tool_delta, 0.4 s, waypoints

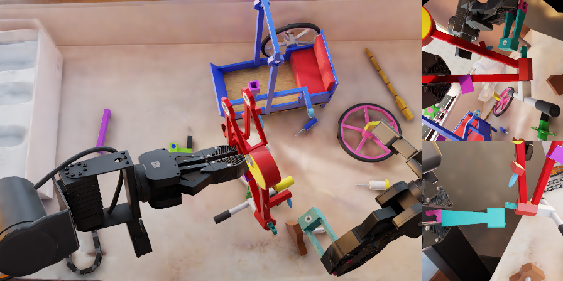R 147 719 48, -71 48 -52, 60 80 -9, 22. L 8 679 204, 91 28 30, -41 56 72, 12. Camera 909, -6 94 33, 100 6 0

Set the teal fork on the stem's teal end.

R479473525544489515478 L500500500500500500488
